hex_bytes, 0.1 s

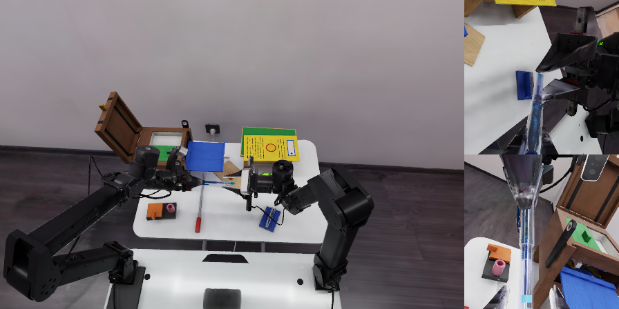R -34 790 440, -99 7 10, 6 -42 90, 30. L -113 752 420, 84 50 22, 55 -75 -37, 10. Camera 1007, -2 82 57, 100 2 0

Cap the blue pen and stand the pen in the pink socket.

7F87ED7AF8187FD80BA82800800800800800800FFF
